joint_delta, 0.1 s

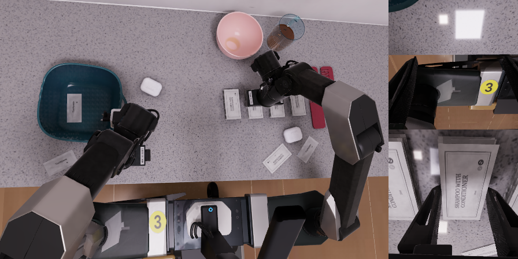R joints 27 129 -92 45 -2 23, 351 -156 24, -1 -1 -100, 7 -100 1, 46. L joints -30 88 -54 49 4 -29, 186 240 123, 1 0 -100, 1 -100 0, 93. Camera 152 197 857, 14 -18 -97, -2 -98 18

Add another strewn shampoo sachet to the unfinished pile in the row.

R499500500499500500478 L500500500500500500501
